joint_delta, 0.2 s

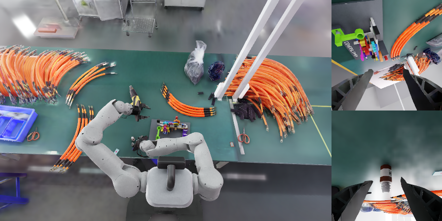R joints -27 -92 -19 -86 -85 -15 45, 350 266 54, 45 54 -71, -76 65 1, 56. L joints -32 -42 61 -83 112 25 43, 499 155 257, 21 -75 -63, 94 -2 33, 59. Camera -104 26 1395, 48 0 -88, 3 -100 1

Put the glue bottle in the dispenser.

R497493500511500501500496 L500500500500500500500501
